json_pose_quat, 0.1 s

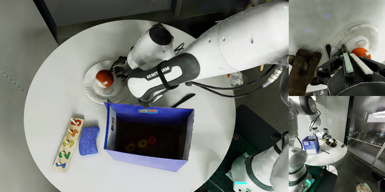R 613 140 52, 36 18 -92, 22 94 27, 7. Camera 210 384 805, 34 -30 -89, -66 -76 1
{"arm": {"position": [0.613, 0.140, 0.052], "rotation": [0.169, 0.133, 0.970, 0.117], "gripper": 0.007}}

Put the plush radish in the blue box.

{"arm": {"position": [0.611, 0.140, 0.076], "rotation": [0.168, 0.135, 0.969, 0.118], "gripper": 0.000}}
